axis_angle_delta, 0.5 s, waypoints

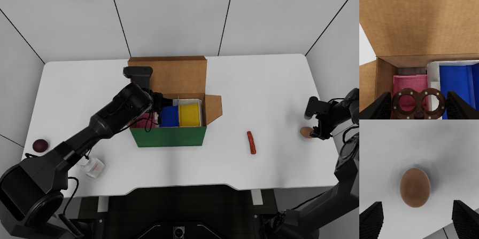R 339 -501 87, 10 0 -99, 87 -48 9, 68. L 363 93 231, 47 0 -88, -2 -100 -1, 52. Camera 1 -1 880, 42 -1 -91, -1 -100 0

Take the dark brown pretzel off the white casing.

right position: 0.0 0.0 0.0; gripper: 6.9
left position: -3.0 14.5 3.3; rotation: -0.14 0.98 0.14 0.9; gripper: 4.5
